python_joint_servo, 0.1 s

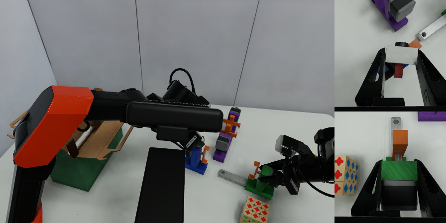R joints -12 92 -48 35 51 -79, 245 -257 78, 27 73 -63, 94 -34 1, 36. L joints -54 114 -94 23 0 3, 299 -60 130, 39 -57 -72, -82 -58 1, 34. Camera -154 -37 593, 77 10 -63, 13 -99 0
right.servo_j([-0.209, 1.604, -0.832, 0.617, 0.893, -1.386])
right.gripper.move(0.036)
left.servo_j([-0.936, 1.982, -1.641, 0.402, -0.008, 0.044])
left.gripper.move(0.034)

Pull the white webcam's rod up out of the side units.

right.servo_j([-0.140, 1.573, -0.795, 0.511, 0.887, -1.286])
right.gripper.move(0.000)
left.gripper.move(0.000)
